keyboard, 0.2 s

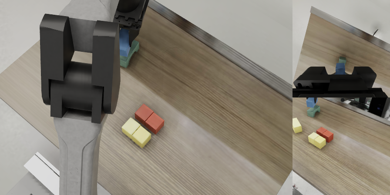R -50 680 461, 3 99 11, 96 0 -26, 25. Camera 750, 0 90 43, 100 0 0

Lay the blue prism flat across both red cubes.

> d10 r8 s28 i1 q12 l1 x25
